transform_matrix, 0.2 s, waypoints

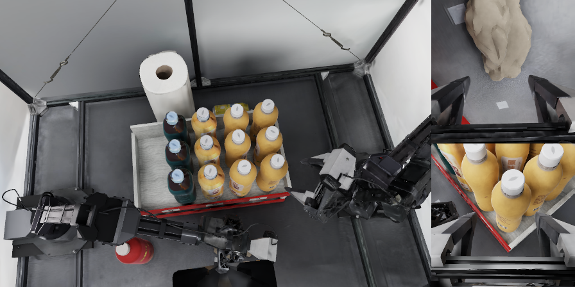R -13 -198 326, 51 59 -63, 77 -64 2, 69. L -128 -17 46, 5 17 -98, -96 27 0, 69. Camera -180 -4 1062, 34 -2 -94, -12 -99 -2
right matrix: 0.394 0.767 0.506 -0.013 0.492 -0.641 0.589 -0.198 0.777 0.017 -0.630 0.326; gripper: 0.069
left matrix: -0.261 -0.964 0.050 -0.128 -0.949 0.266 0.172 -0.017 -0.179 -0.003 -0.984 0.046; gripper: 0.069

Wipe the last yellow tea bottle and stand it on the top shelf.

right matrix: 0.393 0.768 0.506 -0.013 0.493 -0.641 0.588 -0.198 0.776 0.018 -0.630 0.326; gripper: 0.070
left matrix: -0.263 -0.964 0.042 -0.129 -0.954 0.267 0.137 -0.021 -0.143 -0.004 -0.990 0.094; gripper: 0.070
